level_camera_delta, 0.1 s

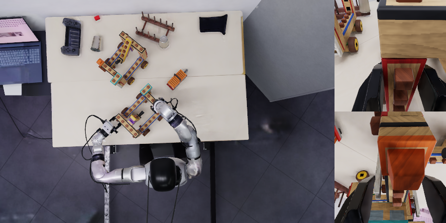R -60 1313 105, -25 94 25, -69 0 -72, 52. L -258 1367 27, 68 24 69, 71 -1 -70, 31. Camera 1505, 0 100 5, 100 0 0

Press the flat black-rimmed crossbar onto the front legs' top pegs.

R508465484501498503501 L500500500500500500469
